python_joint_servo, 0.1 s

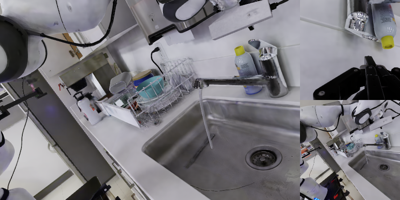R joints -25 40 5 -72 44 139 -74, 834 -236 279, 65 28 -71, -40 91 0, 0. Camera 254 -620 422, 37 87 -31, 74 -48 -47
arm.servo_j([-0.433, 0.702, 0.084, -1.257, 0.761, 2.419, -1.293])
arm.gripper.move(0.000)

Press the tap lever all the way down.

arm.servo_j([-0.434, 0.705, 0.085, -1.257, 0.764, 2.421, -1.297])
